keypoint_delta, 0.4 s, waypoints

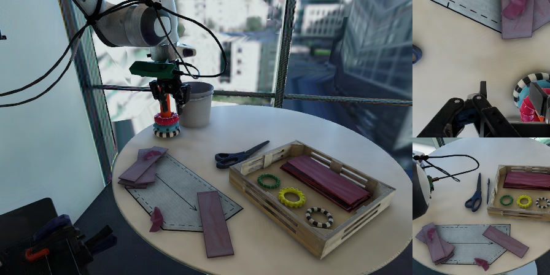R -113 319 780, 3 100 4, -90 1 43, 53. Camera 463, 0 47 88, 100 1 0

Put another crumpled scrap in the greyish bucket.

R456519444483502482502500498
